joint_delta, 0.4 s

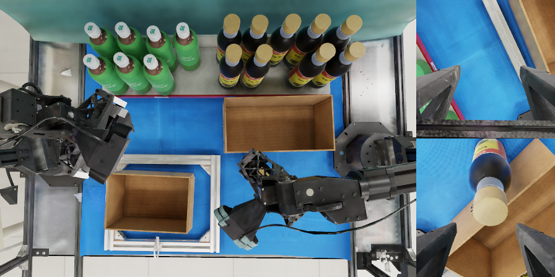R joints 9 1 -4 0 94 -35, -54 -113 273, 1 -2 -100, 72 69 -1, 54. L joints 15 -25 11 -14 87 41, 26 186 341, -15 -34 -93, -89 45 -2, 53. Camera 3 2 870, 6 2 -100, 0 -100 -2

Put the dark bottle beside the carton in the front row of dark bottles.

R496495510502480496501 L514490513503517510501
